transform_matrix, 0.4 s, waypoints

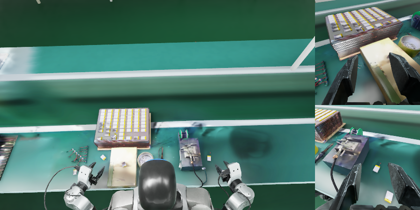R 168 -295 155, 87 30 -40, 31 -95 -5, 40. L 177 290 156, 85 -41 -34, -44 -90 -1, 45. Camera -99 0 1066, 56 0 -83, -2 -100 -2
right matrix: 0.391 0.308 0.867 0.168 0.082 -0.950 0.301 -0.295 0.917 -0.046 -0.397 0.155; gripper: 0.040
left matrix: 0.299 -0.442 0.846 0.177 -0.155 -0.897 -0.414 0.290 0.942 -0.007 -0.337 0.156; gripper: 0.045

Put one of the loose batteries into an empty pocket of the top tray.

right matrix: 0.765 -0.002 0.644 0.160 -0.007 -1.000 0.005 -0.348 0.644 -0.009 -0.765 0.044; gripper: 0.034
left matrix: 0.439 -0.648 0.622 0.247 -0.378 -0.762 -0.526 0.319 0.815 -0.004 -0.579 0.074; gripper: 0.043
